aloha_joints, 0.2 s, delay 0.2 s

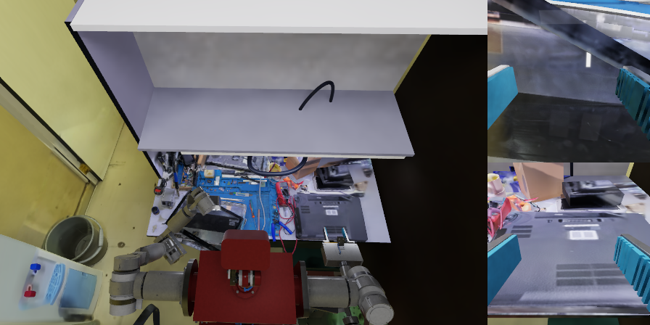R joints 46 -93 81 122 -33 -13 -153, 280 -388 122, 92 1 -39, 0 -100 -1, 74. L joints -112 -97 138 -102 -6 115 -50, 402 197 52, 17 -1 -99, 0 -100 1, 74. Camera -91 -9 1328, 51 3 -86, 3 -100 -1
[-1.963, -1.696, 2.408, -1.778, -0.098, 2.008, -0.877, 1.00, 0.810, -1.626, 1.408, 2.126, -0.576, -0.235, -2.678, 1.00]

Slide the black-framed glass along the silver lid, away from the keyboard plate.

[-1.963, -1.694, 2.411, -1.764, -0.094, 1.997, -0.876, 0.47, 0.810, -1.626, 1.408, 2.126, -0.576, -0.235, -2.678, 1.00]
